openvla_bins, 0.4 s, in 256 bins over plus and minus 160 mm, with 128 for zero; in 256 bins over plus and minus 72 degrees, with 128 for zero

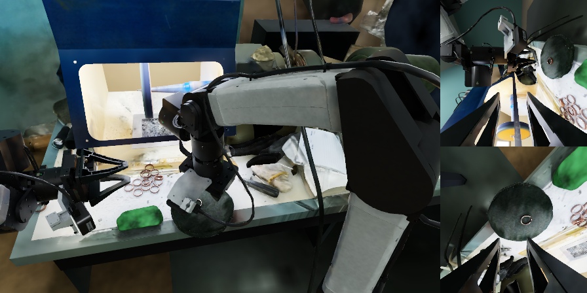R -23 99 578, -1 66 75, -85 -40 34, 44. L -188 51 501, 95 -13 30, -12 71 69, 42. Camera 549, 9 -73 -67

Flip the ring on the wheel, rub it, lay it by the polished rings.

119 139 138 128 128 128 115 128 128 127 129 128 128 110
